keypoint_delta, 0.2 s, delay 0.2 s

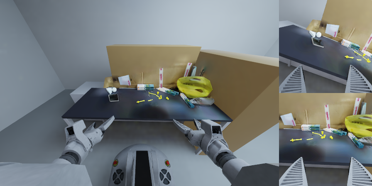R 283 423 323, -1 39 92, 100 -2 1, 119. L -221 426 324, 4 39 92, 93 -34 11, 119. Base. Camera 578, 0 55 83, 100 -1 0

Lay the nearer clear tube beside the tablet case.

R500500500505500500496500500 L500500500496502500504498501 B518508500
